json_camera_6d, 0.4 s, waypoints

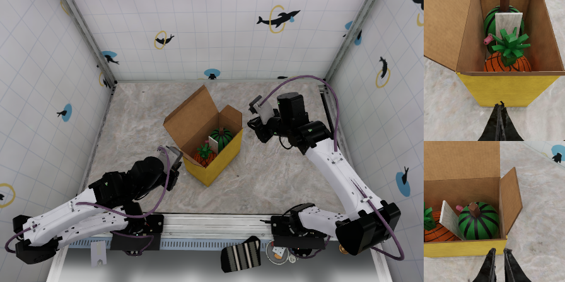R 137 -60 802, -56 -14 82, 69 -64 36, 8. L -114 81 790, 52 -26 81, 78 53 -33, 0. Camera 946, -3 -50 -87
{"right": {"position": [0.137, -0.060, 0.802], "rotation": [-0.468, -0.758, -0.453, 0.685, -0.636, 0.356], "gripper": 0.008}, "left": {"position": [-0.114, 0.081, 0.790], "rotation": [0.348, -0.806, -0.480, 0.782, 0.532, -0.326], "gripper": 0.000}}

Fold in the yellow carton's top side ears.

{"right": {"position": [0.153, -0.104, 0.844], "rotation": [-0.406, -0.712, -0.574, 0.661, -0.662, 0.353], "gripper": 0.000}, "left": {"position": [-0.109, 0.081, 0.786], "rotation": [0.353, -0.794, -0.494, 0.756, 0.554, -0.350], "gripper": 0.000}}
